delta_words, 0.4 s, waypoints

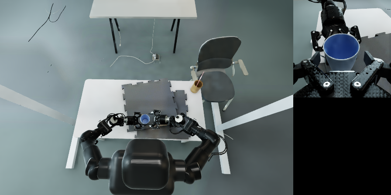R -4 1107 260, -87 47 13, 14 -1 99, 88. L -26 1162 262, 94 34 7, -8 0 100, 72. Camera 1303, -1 93 38, 100 1 0

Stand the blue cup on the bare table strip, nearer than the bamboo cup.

R left 29 down 14 away 2 tipaway 0 L right 0 close 6
